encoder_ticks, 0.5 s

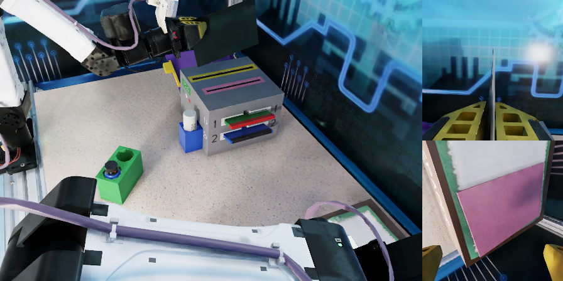R joints -19 107 90 -39 -7 -99, 470 -438 156, 57 -6 -82, 81 -10 58, 91. L joints -14 93 47 58 -14 0, 476 225 293, 98 -1 20, -1 -100 4, 5. Camera 160 -514 658, 32 67 -67, 91 -41 3
1836,3265,3074,1610,1970,924,91,1889,3110,2585,2710,1891,2052,5

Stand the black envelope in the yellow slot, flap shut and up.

1839,3270,3092,1605,1977,911,92,1891,3124,2575,2690,1900,2062,0
